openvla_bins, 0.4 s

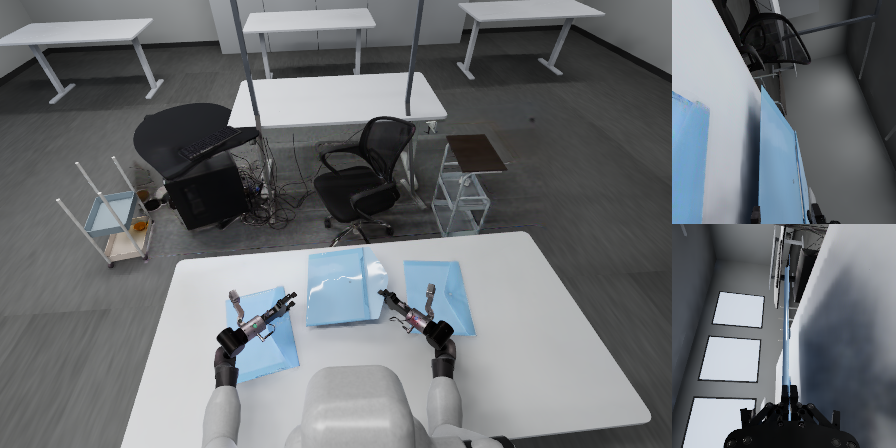R 170 261 1256, -68 -43 59, 17 69 70, 1. L -165 283 1235, 69 -42 59, 19 -69 -70, 55. Camera 1161, -2 -70 -71

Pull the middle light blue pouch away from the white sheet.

122 132 121 127 118 150 0 128 126 126 125 151 100 186
